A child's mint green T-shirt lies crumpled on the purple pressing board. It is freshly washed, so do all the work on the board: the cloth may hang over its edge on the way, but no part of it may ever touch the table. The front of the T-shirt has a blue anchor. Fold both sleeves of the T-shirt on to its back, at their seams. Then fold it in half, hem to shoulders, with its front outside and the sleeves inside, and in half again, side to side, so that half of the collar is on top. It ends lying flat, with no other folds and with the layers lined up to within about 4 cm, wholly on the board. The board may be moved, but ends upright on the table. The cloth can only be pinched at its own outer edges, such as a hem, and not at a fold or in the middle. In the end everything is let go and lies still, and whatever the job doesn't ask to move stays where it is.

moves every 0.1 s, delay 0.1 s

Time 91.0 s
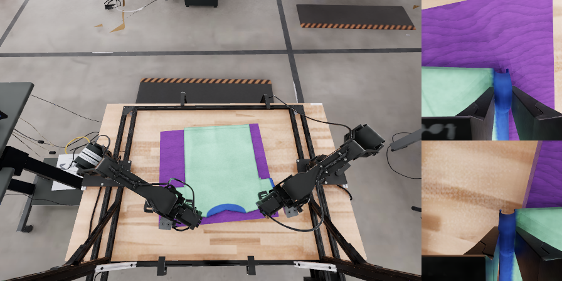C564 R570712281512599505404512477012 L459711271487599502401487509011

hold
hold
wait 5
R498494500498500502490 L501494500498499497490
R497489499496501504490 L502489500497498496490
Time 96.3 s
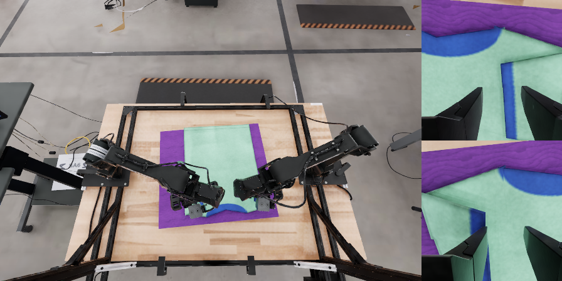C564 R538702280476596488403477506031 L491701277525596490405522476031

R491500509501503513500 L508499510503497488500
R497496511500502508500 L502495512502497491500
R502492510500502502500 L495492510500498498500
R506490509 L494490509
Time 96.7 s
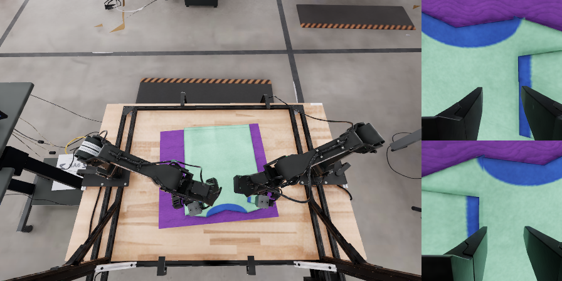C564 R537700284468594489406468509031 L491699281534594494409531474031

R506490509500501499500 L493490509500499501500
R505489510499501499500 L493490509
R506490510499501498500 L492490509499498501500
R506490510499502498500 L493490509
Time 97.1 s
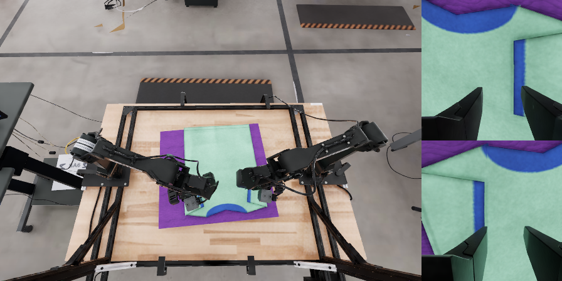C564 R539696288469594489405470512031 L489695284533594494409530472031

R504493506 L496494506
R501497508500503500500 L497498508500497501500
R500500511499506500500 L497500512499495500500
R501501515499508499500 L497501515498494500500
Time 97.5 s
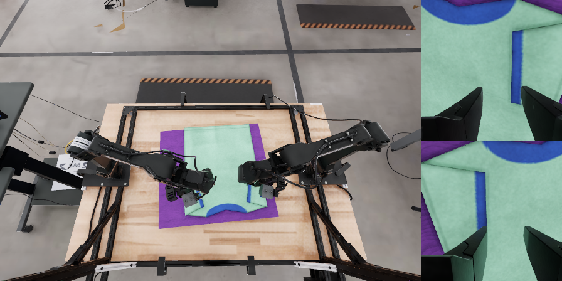C564 R540694292469594490406471517031 L487694288533594494410529467031

R501501515499508499500 L497501515498493500500
R501500514498507500500 L497500514499493500500
R501500509499504500500 L498500510499495500500
R501501509499505499500 L498500510499496500500
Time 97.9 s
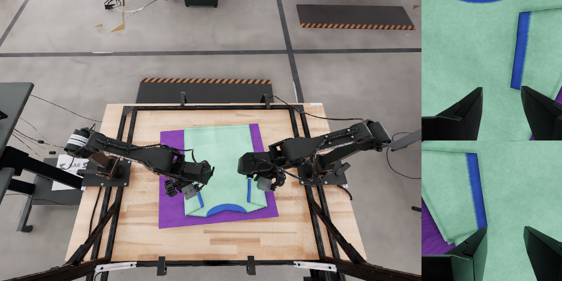C564 R540694297468594491408471525031 L486694292533594495413529460031

R500501511499506499500 L497501512499494500500
R501501515498508499500 L497501515499493500500
R501501515498507500500 L497501515498493500500
R501501514498507499500 L497500515498493499500
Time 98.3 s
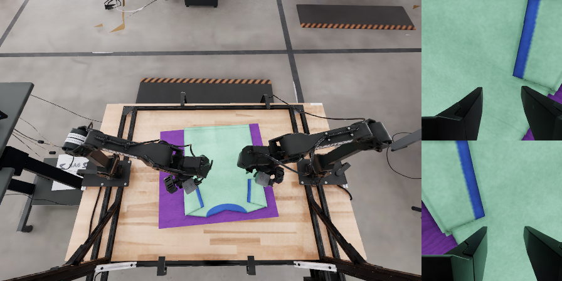C564 R540695303468595492411473536031 L485694298534594497417528451031

R500501509499505499500 L498500510499496500500
R500500509499505500500 L498501509499496500500
R501500511499506500500 L498501512499495500500
R501501514499507499500 L496501515498493500500
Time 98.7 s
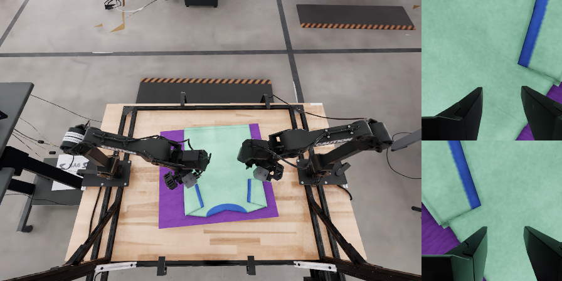C564 R540695306468595494413474542031 L484694302534594498420528447031

R501501514499507499500 L497500515498493500500
R501501515498508499500 L497500514499493500500
R500501510499505500500 L498501510499495500500
R501500509499505500500 L498501510499495500500
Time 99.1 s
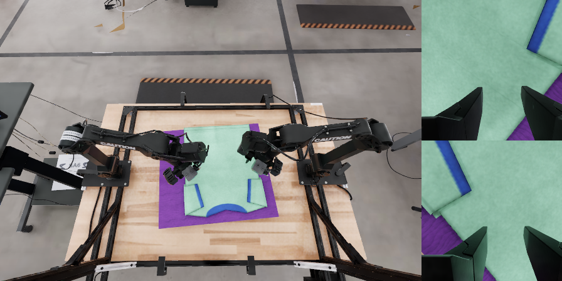C564 R540695312468595495418475551031 L483695307534594499425526439031

R501501511499506499500 L498501512499495500500
R500501515498508499500 L497500515499494500500
R501501514498507499500 L497500515498493499500
R501501514499507499500 L497501514498493499500
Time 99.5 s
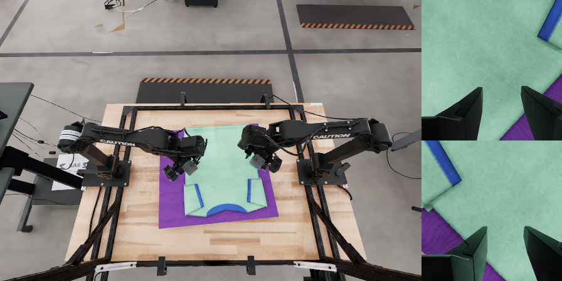C564 R541695317469595496423477560031 L482695313535594500432526432031

R501501509499505500500 L498500509499495500500
R500500509499505500500 L498500510499496500500
R501501512499506499500 L498500512499495499500
R501501514499507499500 L497501515498493500500
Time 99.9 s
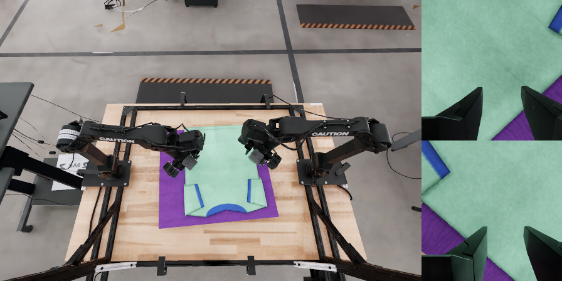C564 R541695322469595498428478566031 L481695318535594501437525427031

R501501514499507500500 L497501514498493500500
R501501515498507500500 L497500515498493499500
R500501510498505500500 L497501510499495500500
R500501510499505500500 L498501510499495500500
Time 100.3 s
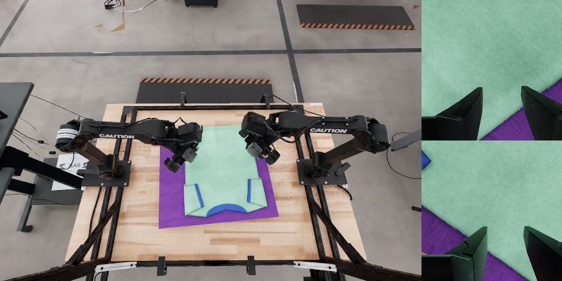C564 R541696327469595499434479572031 L480695322536593502443524421031

R500501512499506500500 L497500513499494499500
R501501514499507500500 L496501515498493499500
R500501514499507500500 L497501514498493499500
R500501514498507500500 L497501514498493500500
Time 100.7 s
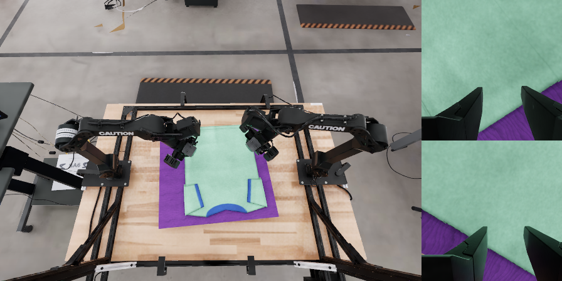C564 R541696331469595500440480578031 L478696327536593504450522416031

R500501511499505500500 L498502511499495500500
R501501511499506500500 L498500511499495499500
R500501512499506500500 L497502512498494499500
R500501515498507500500 L497501515498493499500
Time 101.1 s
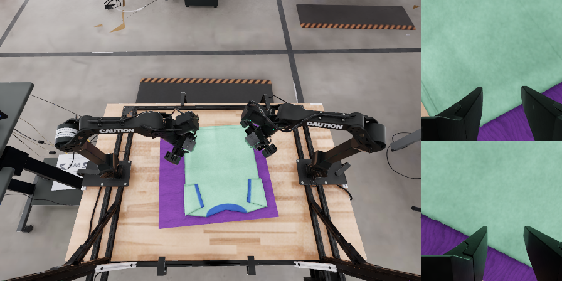C564 R542696336469595502448481583031 L477696332536593505457521412031

R501502514498507500500 L497502515498493499500
R500501514499507501500 L497500515498493499500
R500500511499505501500 L498501511498495499500
R500501511499505500500 L498501512499495499500
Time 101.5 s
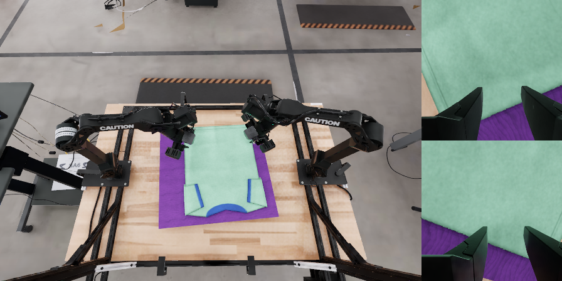C564 R542697342468595503456483588031 L476697338537593506466519408031

R500501513499507500500 L497502513499494499500
R500502514499507500500 L497501514498493499500
R501502515499507500500 L496501515498492499500
R500501515499507501500 L497501515498493499500
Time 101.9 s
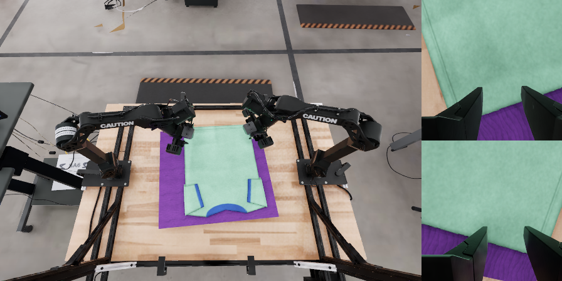C564 R542697348468595505465484592031 L475697343538592508476518405031

R500501511499506500500 L498502512498495500500
R500501511498505500500 L498501511498495499500
R500501512498506500500 L497501513498494499500
R501501514499507501500 L497502514498493499500
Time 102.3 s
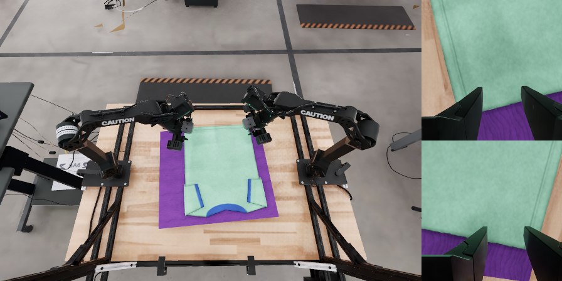C564 R542698353468595506473485595031 L474698349538592508484516403031

R501501512499506501500 L498500513499493499500
R500501511499505500500 L498500512499494499500
R500501511499505500500 L498501511499495499500
R500501508499504500500 L498501509499496500500
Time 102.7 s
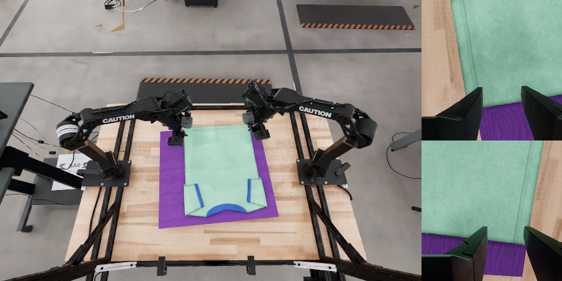C564 R542698357468595507479486597031 L473698352539592510491515401031

R501501507499504500500 L498501507499496500500
R500501507499504500500 L499501507499497500500
R500501507499503500500 L499501507499497499500
R500501506499503500500 L499500507499497499500
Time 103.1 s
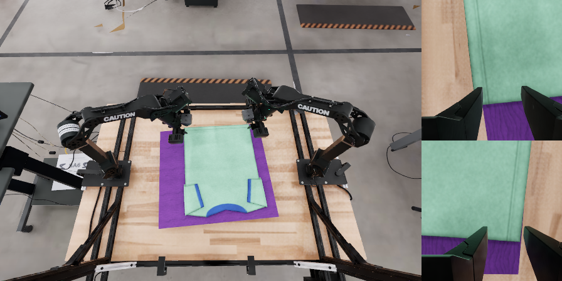C564 R542698360469595508484487598031 L473699355538592511496513401031

R500501506 L498500506499497500500
R500501505500502500500 L498500505
R500500504500502500500 L499500506500498500500
R500501503499502500500 L500501505500498499500
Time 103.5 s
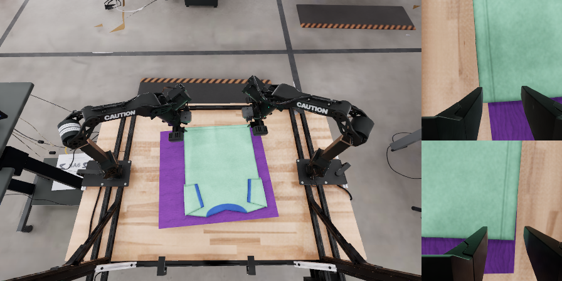C564 R542698362469595508488487598031 L472699357538592511499512401031

R500500504499502500500 L500501503499498499500
R500501503500502500500 L499500504499498500500
R500501503 L500499503
R500501502500501500500 L500500503500498500500
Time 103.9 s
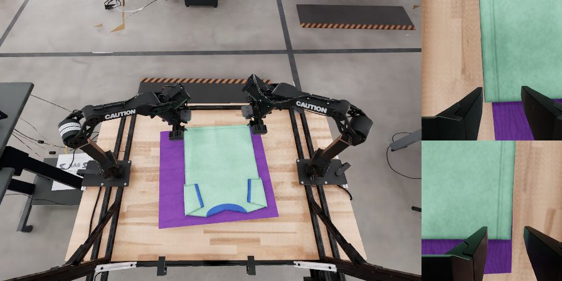C564 R542699363469595509490488599031 L472699359538592511501512401031

R499500502499501500500 L500500503
R500501502 L499501503
R501500502500501500500 L499500503499499500500
R500500502 L499501502
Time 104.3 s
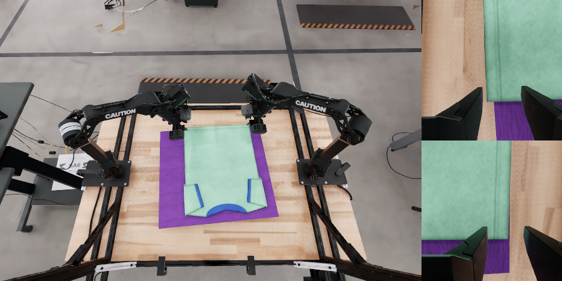C564 R543699364469595509491488599031 L472699360538592512503511401031

R500500502500502500500 L500499503500498500500
R500500503 L500500503
R500501503 L499501503
R499500503499501501500 L500500504500499499500
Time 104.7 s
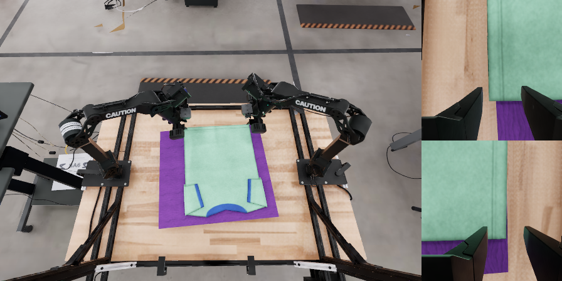C564 R543699365469595509494488599031 L472699360538592512505511401031

R500500503 L499500503
L499500502
hold
hold
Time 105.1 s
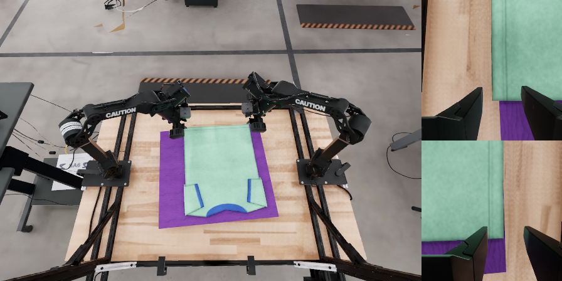C564 R543699366469595509494489599031 L471699361539591512506511401031

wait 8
R498505500 L502504502
R496509501 L505508503
R496510501 L505511504
R496508501 L504511503
R497508501 L503509502
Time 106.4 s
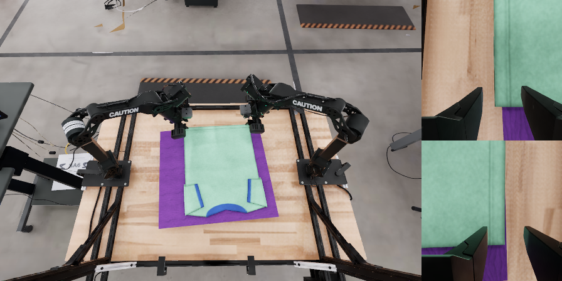C564 R541703366469595509494489599031 L473703363539591512506511401031

R498507501 L503508502
R498506501 L503506502
R498506501 L503506502
R498505500 L502506502
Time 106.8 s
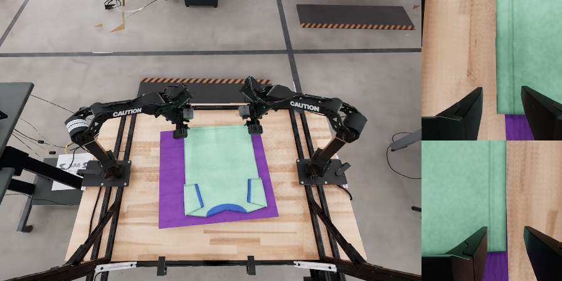C564 R540705366469595509494489599031 L474705363539591512506511401031

R498503500 L502504501
R498503501 L501503500
R498503501 L501505500
R498504501 L502504501
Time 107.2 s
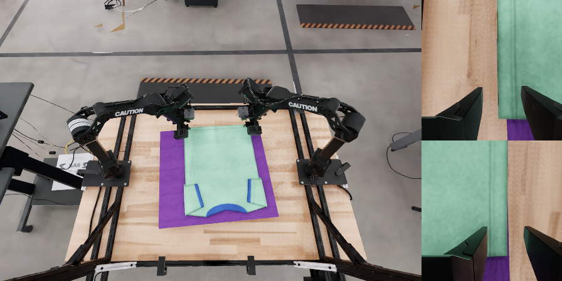C564 R540707366469595509494489599031 L475706364539591512506511401031

R499503500 L502504501
R499503500 L501504500
R499503501 L501503501
R499503501 L501503501
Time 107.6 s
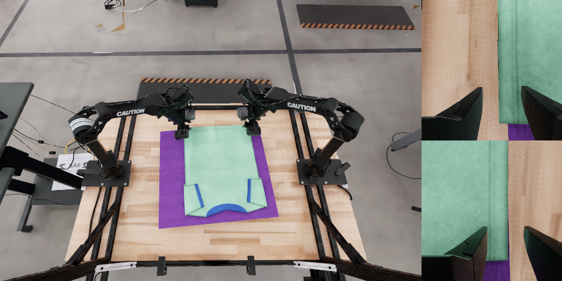C564 R539708366469595509494489599031 L475708364539591512506511401031

R500503501 L501503500
R500502500 L501502500
R499502500 L501503500
R499502500 L501503501
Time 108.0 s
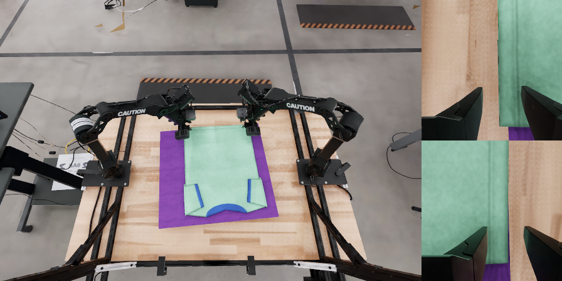C564 R539709366469595509494489599031 L476709364539591512506511401031

R498501501 L501503500
R499502500 L501502500
R499502501 L500504500
R499502501 L501504500
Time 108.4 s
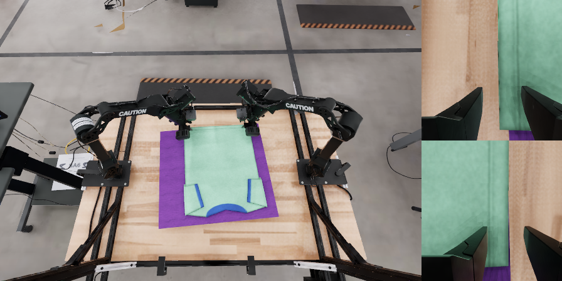C564 R539710366469595509494489599031 L476709364539591512506511401031

R499502500 L501504500
R500502500500501499469 L500502500499500501469
R500500501500501500469 L499501501499500500469
R499499501500500500481 L500501500500500500481
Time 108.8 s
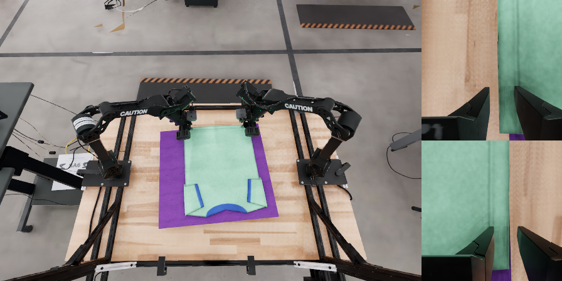C564 R538711367469595509495489599011 L476710364539592512506510401012

R500499500500500500490 L500501500500500500489
R500499501501500500490 L500500500500500500489
R500500500500500500490 L500499500500500500489
hold
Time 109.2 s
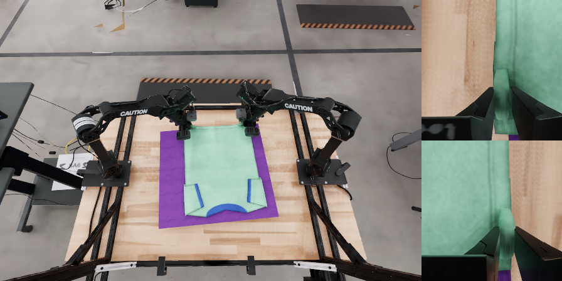C564 R538710367469595509495489599011 L476710364539592511505510401012

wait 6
R501494498 L500494499
R501489496501500501490 L500489497
R501486496 L501485495501499499490
R500485496501499501490 L500486495
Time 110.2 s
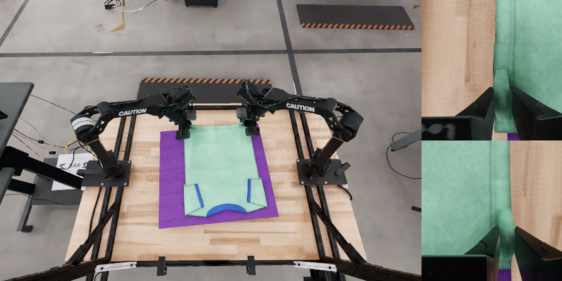C564 R538706365468594510494488599011 L477706363539591512506511401012

R501485496 L500486494
R501486496 L500485495501500499490
R500485496501499501490 L500485495
R500487496 L500488496
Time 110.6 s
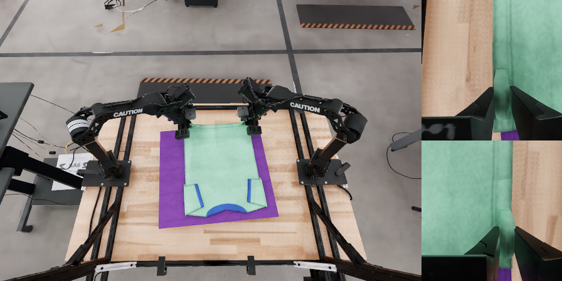C564 R538701364467594510493487599011 L477700361540591513506512401012

R501487495 L500488495501499500490
R501487493501500501490 L500487494
R500486493 L501486492502499499490
R501487493502500501490 L500487492
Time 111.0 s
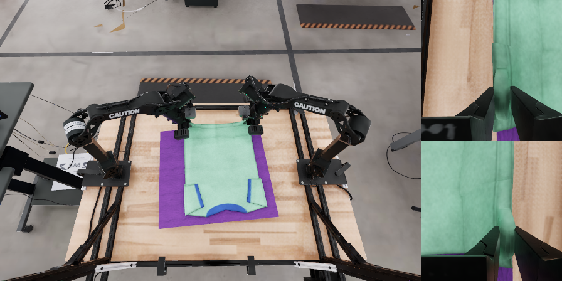C564 R538696361466594511493486599011 L477696359540590515507513401012

R501487493 L500487492
R501487493501499501490 L500488493501500499490
R501486494 L501487493
R501488494501500501490 L500489493
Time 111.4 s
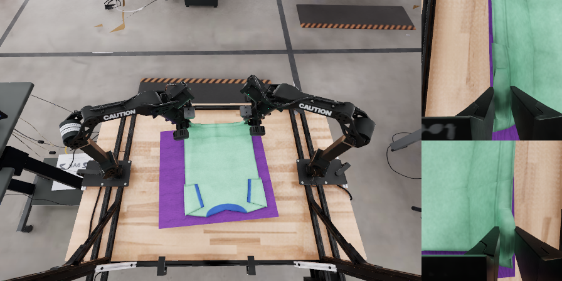C564 R539690358465593512492485598011 L477690356541590517507515401012

R501489493 L500489492501500500490
R502491491502500501490 L500490490502499499490
R501490490 L501490489
R501490489502500501490 L501491489501500499490
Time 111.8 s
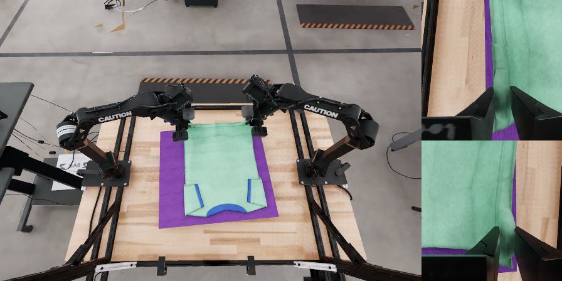C564 R539687355464592514492482598011 L478687353542589519508517402012

R501490490 L501490489502501499490
R501490490502500501490 L500490489
R501490490 L501490489
R501490491501500501490 L501491490501500500490
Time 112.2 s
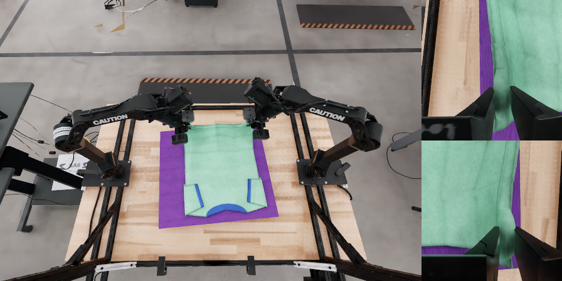C564 R539682350463592515492480598011 L478682348543588520508519402011

R502492490501499501490 L501492489502500499490
R502492488502499501490 L501492488
R501493488502500501490 L501493488502500500490
R501493488 L501493487
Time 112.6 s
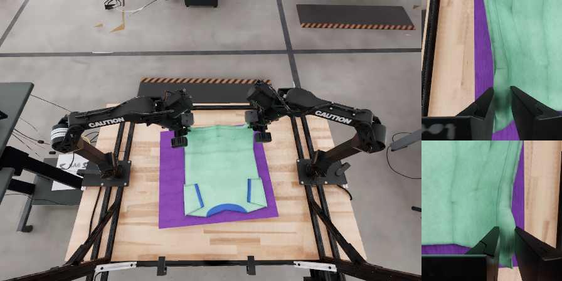C564 R540679346461591517491478597011 L478679343543587523507522403011

R502493488502501501490 L500493487502500499490
R502493488 L501492487
R501492488502500501490 L501493487502500499490
R501494490 L501493488
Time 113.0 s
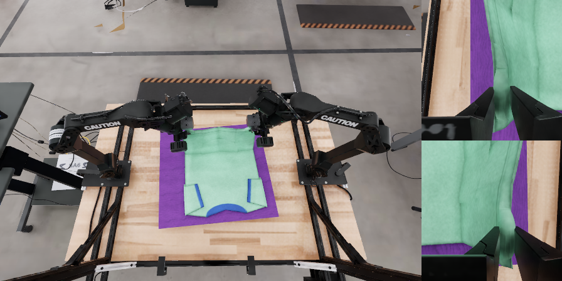C564 R540676341461590519491476597011 L479676338544586525507524403011

R501494489502500501490 L501495488502500500490
R501495487 L501495487
R502495486503500501490 L501495487502500500490
R502496487 L501495485502500500490
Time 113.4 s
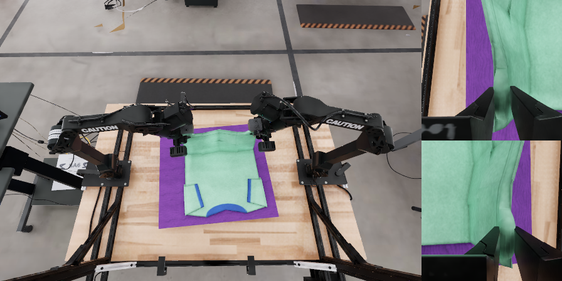C564 R540674336459589522491473596011 L479674333544586527507527404011

R502496487502500500490 L501495486503500500490
R501496487502500500490 L501495486
R501495487502500501490 L501496486502500500490
R501495489 L501495487
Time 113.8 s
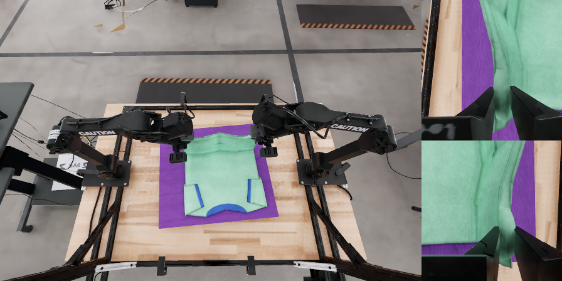C564 R541673331459588524491470595011 L479672328544585530507530405011

R501497488502500501490 L502497487502500499490
R501498487 L501498486
R502498486503500500490 L501498486502500500490
R502498487 L501498485502500500490
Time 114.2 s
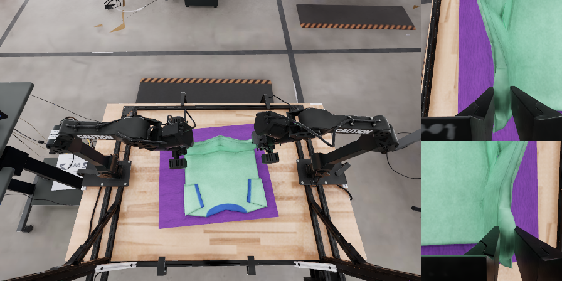C564 R541672326458587526491468594011 L480671323545583532507532406011

R501497486502500501490 L502499485502500500490
R501498487502500501490 L502498485502500500490
R501497487503500501490 L501498485502500500490
R501498488 L501498487502500500490
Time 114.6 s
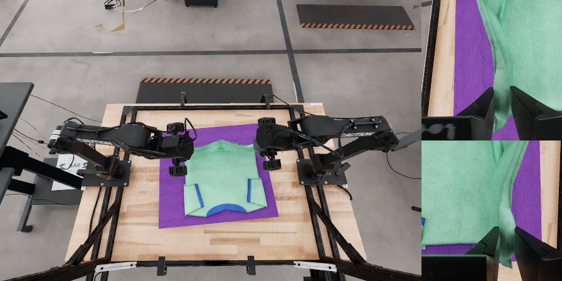C564 R542671319457586529491464593011 L480670316545582535507536407011

R501499488502500500490 L501500487502501501490
R502500487 L502500486502501501490
R502501486503500500490 L501501485503500500490
R501501486 L501501484
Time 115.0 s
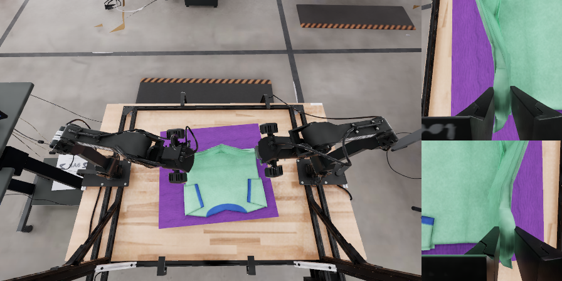C564 R542670315457585531491462592011 L481670312545581537506539408011

R501501486503500501490 L501501485502500500490
R501501486 L501501486502500501490
R501500487503501501490 L502501485502500500490
R501501488 L501501486502500500490
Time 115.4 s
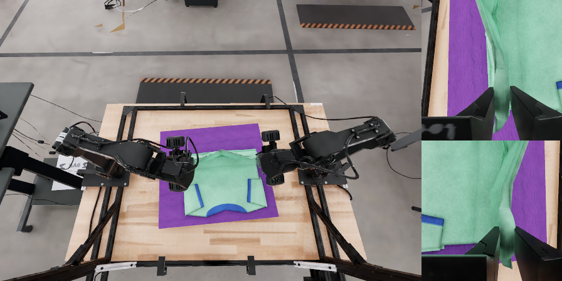C564 R543671308456583535491458590011 L481670305545580540506542409011

R501501488502500500490 L501502487502500500490
R500502488 L501503486502500501490
R501503486502500500490 L502503486502500501490
R501503486503500500490 L502503486503500500490
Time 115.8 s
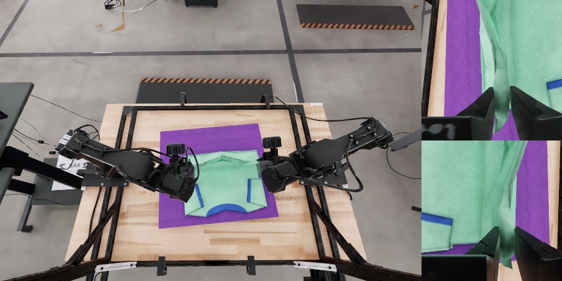C564 R543672304456582536491456589011 L482671300544579542506544411011

R501503486503500500490 L501503485
R500503487503500501490 L501504485502500500490
R500504486 L501503485502500500490
R501503488502501500490 L502503487
